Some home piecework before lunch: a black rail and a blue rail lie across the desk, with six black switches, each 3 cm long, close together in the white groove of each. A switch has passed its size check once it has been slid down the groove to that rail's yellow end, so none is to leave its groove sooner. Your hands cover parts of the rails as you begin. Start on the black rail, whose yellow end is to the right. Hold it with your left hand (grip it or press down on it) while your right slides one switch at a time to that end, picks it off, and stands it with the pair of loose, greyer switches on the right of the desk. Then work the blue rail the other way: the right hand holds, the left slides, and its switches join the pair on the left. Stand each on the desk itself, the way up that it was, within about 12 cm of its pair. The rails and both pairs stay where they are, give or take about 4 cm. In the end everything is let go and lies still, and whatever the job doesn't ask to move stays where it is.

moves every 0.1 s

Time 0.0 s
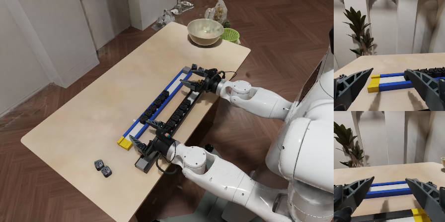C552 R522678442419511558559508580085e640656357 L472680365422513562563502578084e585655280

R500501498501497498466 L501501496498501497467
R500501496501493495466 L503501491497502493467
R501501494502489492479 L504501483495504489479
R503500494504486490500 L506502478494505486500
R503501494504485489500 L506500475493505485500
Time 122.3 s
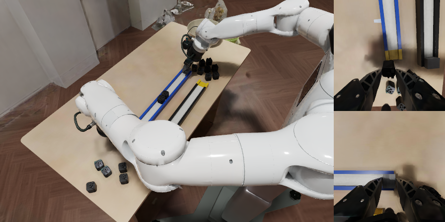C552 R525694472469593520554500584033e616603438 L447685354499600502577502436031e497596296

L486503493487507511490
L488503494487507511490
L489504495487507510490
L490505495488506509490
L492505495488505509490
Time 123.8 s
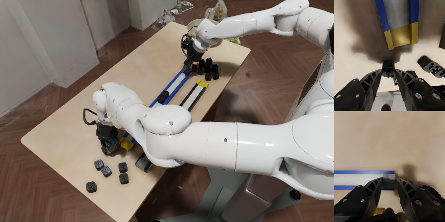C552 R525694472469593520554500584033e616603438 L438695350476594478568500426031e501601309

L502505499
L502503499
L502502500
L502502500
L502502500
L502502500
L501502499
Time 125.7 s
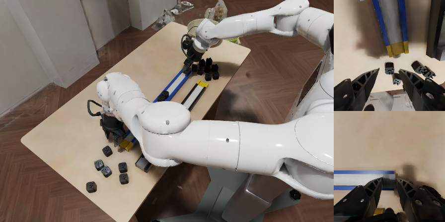C552 R525694472469593520554500584033e616603438 L445688357481596482569501427050e500597308

L519496526510495491500
L521499527508496493500
L524500530508497493500
L525500530508497493500
L524500529508497494500
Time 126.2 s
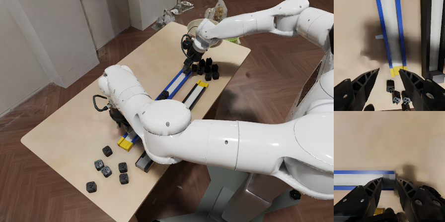C552 R525694472469593520554500584033e616603438 L455687369493600495573501432050e500598309

L524500529508497494500
L524500530508497493500
L524500530508497493500
L524500529508496494500
L524500529508496494500
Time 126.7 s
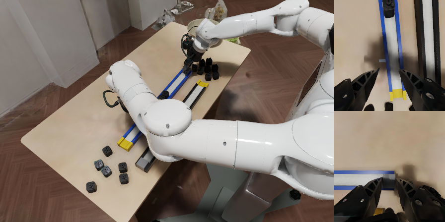C552 R525694472469593520554500584033e616603438 L466687384504599509578502437050e501600312

L525500529508497493500
L525500529508497493500
L524500529508497493500
L524499529508497493500
L522499527507497494500
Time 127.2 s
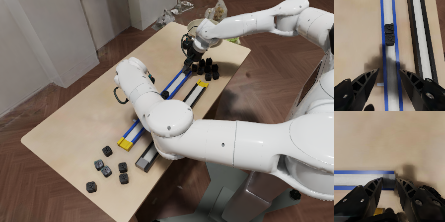C552 R525694472469593520554500584033e616603438 L480687400516595525582501442050e504605315

L519500522506497495500
L515500518505498496500
L509500510503499497500
L508500508502499498500
L507500509502499498500
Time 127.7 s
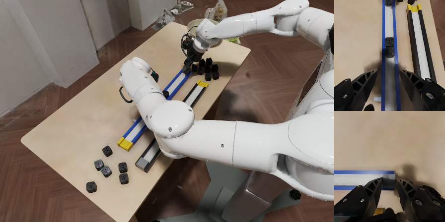C552 R525694472469593520554500584033e616603438 L486687407521593532583500445050e505607317

L509499510503499498500
L506499508503499498500
L505500505
L504500505501499499500
L506499507502499498500
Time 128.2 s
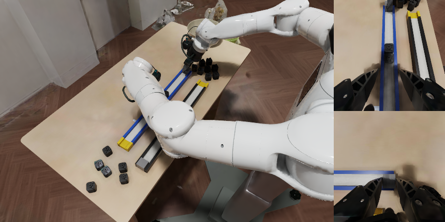C552 R525694472469593520554500584033e616603438 L488687410523591535584500446050e506608318

L506499507
L503500505
L502499502
hold
hold
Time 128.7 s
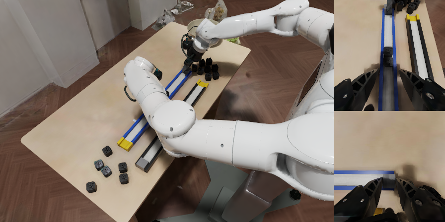C552 R525694472469593520554500584033e616603438 L490687412524590536584500446050e507609319

hold
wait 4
L503507506
L506514512
L511517515
L510517513
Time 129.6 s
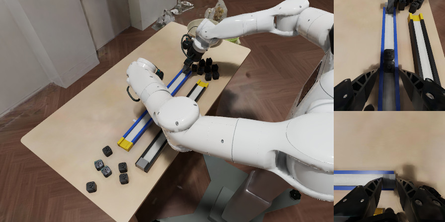C552 R525694472469593520554500584033e616603438 L492690415523590537584500447050e509610323

L506512508
L503506503
L501502501500500500473
L501501501500500500473
L501500501500500500484
